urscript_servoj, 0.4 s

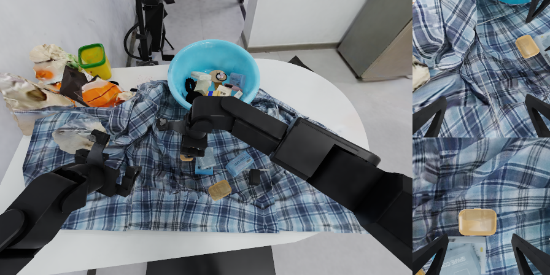R joints -39 7 62 -77 -37 33 75, 488 75 58, 1 28 -96, 100 -2 1, 80. L joints -19 -45 -18 126 33 15 -46, 400 245 115, 63 -23 -74, -36 -93 0, 100. Torso joints 57. Base. Camera 219 24 569, 50 0 -87, 0 -100 0
servoj([-0.6739, 0.1237, 1.0766, -1.3448, -0.6483, 0.5810, 1.3166]) # right
rq_move(51) # right
servoj([-0.3304, -0.7934, -0.3083, 2.1916, 0.5792, 0.2652, -0.8083]) # left
rq_move(1) # left
set_torso([0.057])
set_base([0.000, 0.000, 0.0000])

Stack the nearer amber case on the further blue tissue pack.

servoj([-0.6578, 0.0955, 1.0912, -1.2871, -0.6036, 0.5906, 1.2402]) # right
rq_move(49) # right
